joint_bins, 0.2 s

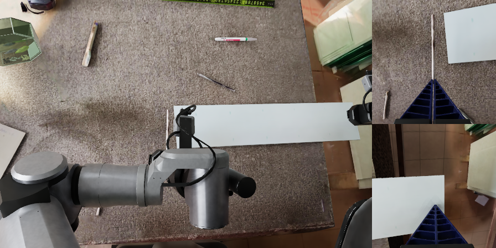R joints -27 -54 16 -73 -48 75 -88, 388 -481 19, 19 -13 -97, 5 -99 14, 0. L joints -42 30 -68 -124 21 108 7, 262 81 54, 35 11 -93, -3 -99 -13, 5. Camera 141 185 841, 25 -18 -95, -2 -98 18

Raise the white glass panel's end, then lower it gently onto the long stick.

129 128 128 128 128 127 128 0 113 132 112 130 141 128 97 0
